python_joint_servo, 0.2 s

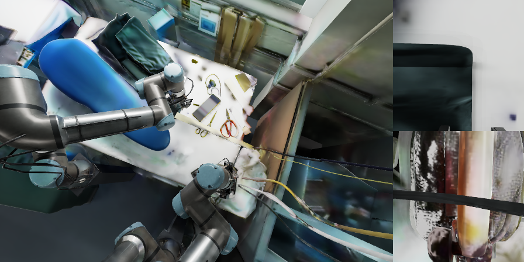R joints 81 -94 127 -137 -108 51, 459 -324 150, 17 -34 -93, 88 47 0, 88. L joints 61 -61 92 -118 -93 131, 607 106 63, -7 -2 -100, 35 -93 0, 36. Camera 385 -192 984, 18 15 -97, 62 -79 0
right.servo_j([1.414, -1.641, 2.218, -2.385, -1.878, 0.886])
right.gripper.move(0.088)
left.servo_j([1.073, -1.064, 1.607, -2.059, -1.628, 2.280])
left.gripper.move(0.036)

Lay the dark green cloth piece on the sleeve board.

left.servo_j([1.064, -1.049, 1.639, -2.135, -1.597, 2.270])
